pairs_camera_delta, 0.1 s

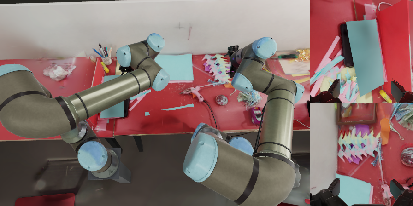R 374 -198 952, -3 -1 100, 9 100 2, 88. L -135 -137 988, -46 34 82, -88 -33 -35, 87. Camera 1017, -1 -46 -89

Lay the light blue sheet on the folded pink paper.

done
